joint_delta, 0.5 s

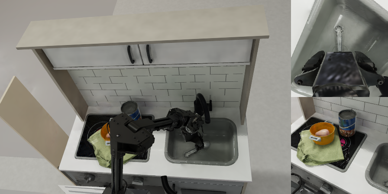R joints -38 19 24 1 43 -159, 251 -202 75, 4 -4 -100, 87 50 2, 55. Camera -201 -239 927, 59 21 -78, 12 -98 -18

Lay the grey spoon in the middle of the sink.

R519390560495566514501
